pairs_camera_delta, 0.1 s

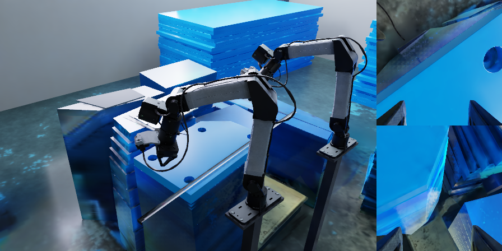R 268 -137 1424, -63 75 21, -35 -51 78, 58. L -90 108 1075, -23 73 64, -21 -68 70, 53. Camera 1401, 0 -87 -49

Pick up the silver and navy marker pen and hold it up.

R: position x=-10 y=-14 z=-16 rotation rx=-6.1 ry=-2.6 rz=+3.2 grip=+1 | L: position x=-1 y=-30 z=+55 rotation rx=+4.1 ry=+12.0 rz=+15.4 grip=-3
